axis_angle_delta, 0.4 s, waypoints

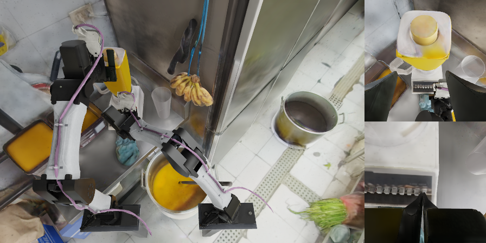R 407 171 91, 81 1 -58, 3 -100 2, 0. L 429 227 396, 91 1 -42, -1 -100 -4, 77. Camera -130 -43 963, 51 -1 -86, -2 -100 0

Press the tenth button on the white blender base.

right position: 0.3 -0.4 -0.4; rotation: 0.39 0.05 -0.92 0.8; gripper: 0.1
left position: -0.9 -0.2 3.4; rotation: -0.32 -0.95 -0.05 5.8; gripper: 7.7
